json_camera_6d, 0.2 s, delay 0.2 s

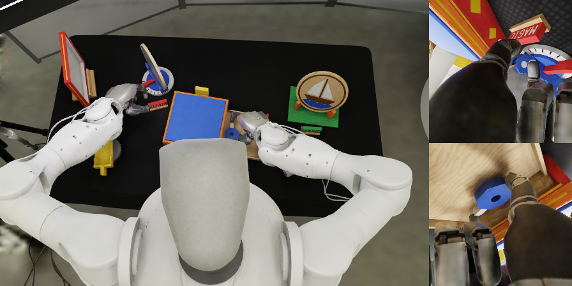R 73 -35 1262, -34 28 90, -1 95 -30, 67, tips -52 -59 201, -50 -140 202, -22 -79 98, -2 -81 91, 17 -86 81. L -235 -142 1260, 45 15 88, -27 -91 30, 26, tips -43 79 195, -42 113 194, -24 80 97, -4 80 92, 15 86 82. Camera 1218, 0 -31 -95
{"right": {"position": [0.073, -0.035, 1.262], "rotation": [0.940, 0.115, 0.321, -0.013, 0.953, -0.303], "gripper": 0.067, "thumb": [-0.052, -0.059, 0.201], "index": [-0.050, -0.140, 0.202], "middle": [-0.022, -0.079, 0.098], "ring": [-0.002, -0.081, 0.091], "little": [0.017, -0.086, 0.081]}, "left": {"position": [-0.235, -0.142, 1.260], "rotation": [-0.851, 0.373, 0.370, -0.272, -0.915, 0.298], "gripper": 0.026, "thumb": [-0.043, 0.079, 0.195], "index": [-0.042, 0.113, 0.194], "middle": [-0.024, 0.080, 0.097], "ring": [-0.004, 0.080, 0.092], "little": [0.015, 0.086, 0.082]}}

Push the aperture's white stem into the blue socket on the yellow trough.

{"right": {"position": [0.078, -0.050, 1.215], "rotation": [0.931, 0.118, 0.345, -0.004, 0.950, -0.313], "gripper": 0.024, "thumb": [-0.052, -0.059, 0.201], "index": [-0.050, -0.140, 0.202], "middle": [-0.022, -0.079, 0.098], "ring": [-0.002, -0.081, 0.091], "little": [0.017, -0.086, 0.081]}, "left": {"position": [-0.233, -0.129, 1.211], "rotation": [-0.677, 0.595, 0.434, -0.369, -0.784, 0.499], "gripper": 0.038, "thumb": [-0.044, 0.076, 0.196], "index": [-0.043, 0.117, 0.196], "middle": [-0.024, 0.080, 0.097], "ring": [-0.004, 0.080, 0.092], "little": [0.015, 0.086, 0.082]}}
